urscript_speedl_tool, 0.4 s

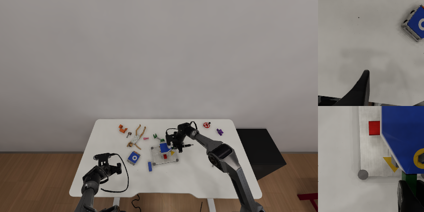R 96 917 441, -17 98 -5, -15 2 99, 12. L -281 835 272, 1 91 41, 99 -7 14, 89. Camera 1019, -1 75 67, 100 2 0

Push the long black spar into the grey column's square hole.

speedl(in_tool([0.000, 0.000, 0.000, 0.00, 0.00, 0.00]), a=5) # right
rq_move(185) # right
speedl(in_tool([0.000, 0.000, 0.000, 0.00, 0.00, 0.00]), a=5) # left
rq_move(26) # left
